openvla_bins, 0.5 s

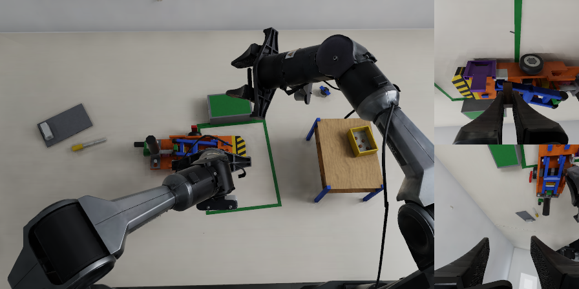R 38 -125 701, -67 0 75, -17 97 -15, 54. L -15 35 833, -5 -8 100, -100 4 -4, 11. Camera 850, 0 -41 -91

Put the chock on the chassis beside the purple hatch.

128 128 128 128 128 128 137 127 128 128 128 127 128 0
